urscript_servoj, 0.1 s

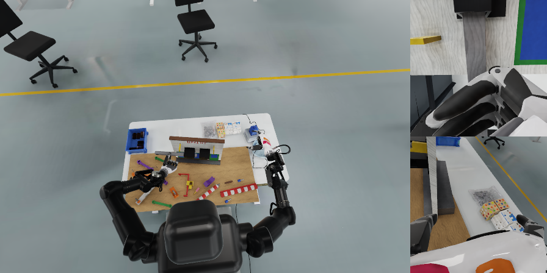R joints 27 -35 77 70 -79 12 -14, 557 -317 291, 45 76 -48, 89 -36 26, 100, tips -27 87 190, -29 199 197, -32 130 140, -50 131 137, -69 135 136. L joints -73 31 19 -88 -109 2 -24, 506 194 191, 99 -10 6, 6 3 -100, 20, tips 24 126 189, 26 168 194, 33 132 138, 50 134 137, 68 137 134. Camera 8 -25 1314, 49 -1 -87, -2 -100 0
servoj([0.4695, -0.6174, 1.3411, 1.2275, -1.3732, 0.2160, -0.2516]) # right
rq_move(0) # right
set_thumb([-0.027, 0.087, 0.190]) # right
set_index([-0.029, 0.199, 0.197]) # right
set_middle([-0.032, 0.130, 0.140]) # right
set_ring([-0.050, 0.131, 0.137]) # right
set_little([-0.069, 0.135, 0.136]) # right
servoj([-1.2687, 0.5399, 0.3291, -1.5403, -1.9094, 0.0355, -0.4157]) # left
rq_move(205) # left
set_thumb([0.024, 0.126, 0.189]) # left
set_index([0.026, 0.168, 0.194]) # left
set_middle([0.033, 0.132, 0.138]) # left
set_ring([0.050, 0.134, 0.137]) # left
set_little([0.068, 0.137, 0.134]) # left

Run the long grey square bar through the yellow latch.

servoj([-1.2680, 0.5524, 0.3339, -1.5357, -1.9058, 0.0354, -0.4114]) # left
rq_move(255) # left
